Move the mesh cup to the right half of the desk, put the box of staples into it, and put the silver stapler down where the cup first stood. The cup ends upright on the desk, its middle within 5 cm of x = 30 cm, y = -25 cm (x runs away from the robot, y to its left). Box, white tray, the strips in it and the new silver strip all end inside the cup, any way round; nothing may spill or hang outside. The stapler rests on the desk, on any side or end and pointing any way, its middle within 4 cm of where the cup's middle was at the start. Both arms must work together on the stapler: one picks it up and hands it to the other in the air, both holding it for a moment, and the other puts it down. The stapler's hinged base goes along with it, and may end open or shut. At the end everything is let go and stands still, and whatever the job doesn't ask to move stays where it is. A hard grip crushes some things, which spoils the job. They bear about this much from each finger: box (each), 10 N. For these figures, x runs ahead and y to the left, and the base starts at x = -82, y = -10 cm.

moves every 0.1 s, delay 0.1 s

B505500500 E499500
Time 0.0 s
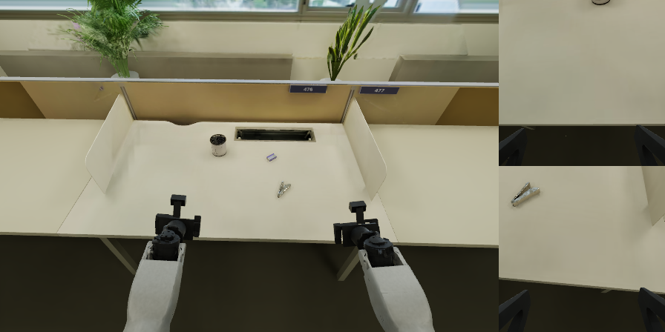C546 R581686357505563577599488504089e575654207 L439681362492560580599514499089e447654210 E500547

R504497502 L502500499 B510500500
R504497502 L502500500 B515500500
R503498502 L502500500 B518500500
R502499501 L502499500 B520500500
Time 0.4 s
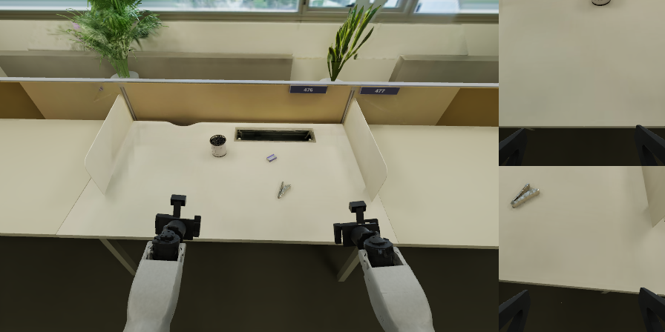C546 R581686357505563577599488504089e575654207 L439681362492560580599514499089e447654210 E500547

B520500500
B520501500
B520501500
B519501500
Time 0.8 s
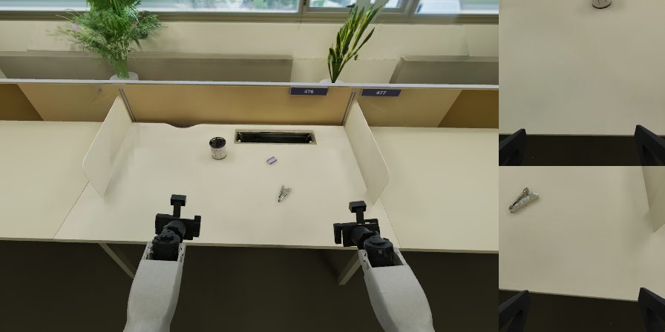C546 R581686357505563577599488504089e575654207 L439681362492560580599514499089e447654210 E500547

B519501500
B519501500
B519501500
B520501500
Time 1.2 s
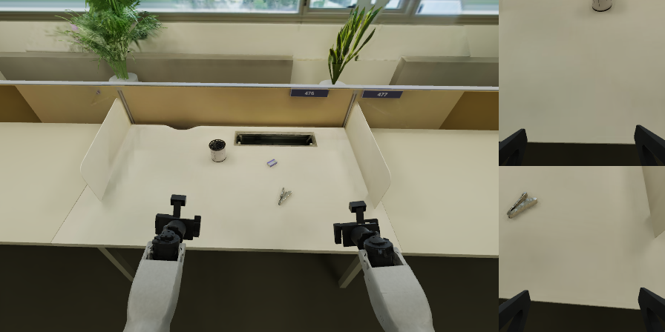C546 R581686357505563577599488504089e575654207 L439681362492560580599514499089e447654210 E500547

B520501500
B520501500
B520501500
B519501500
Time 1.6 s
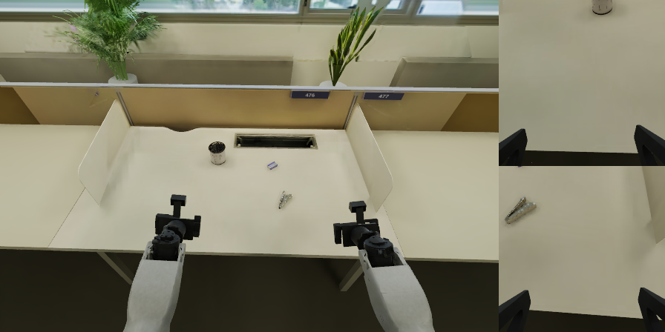C546 R581686357505563577599488504089e575654207 L439681362492560580599514499089e447654210 E500547

B519501500
B519501500
B520502500
B520502500
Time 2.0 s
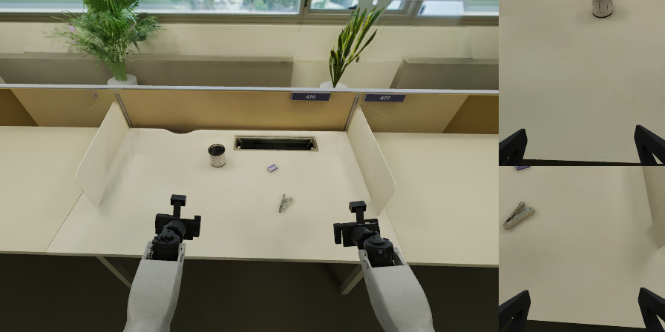C546 R581686357505563577599488504089e575654207 L439681362492560580599514499089e447654210 E500547

B520502500
B520502500
B519501500
B519501500
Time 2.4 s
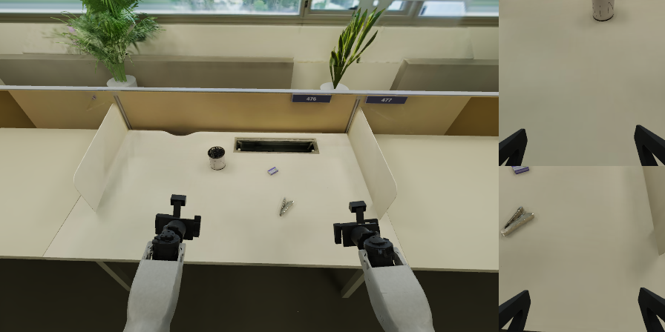C546 R581686357505563577599488504089e575654207 L439681362492560580599514499089e447654210 E500547

B519501500
B519501500
B520501500
B520502500
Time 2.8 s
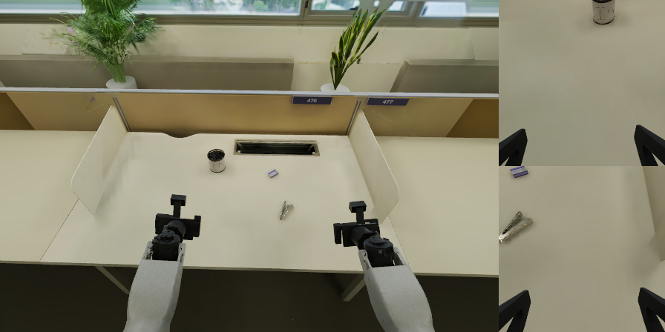C546 R581686357505563577599488504089e575654207 L439681362492560580599514499089e447654210 E500547

B520502500
B520502500
B520501500
B519501500
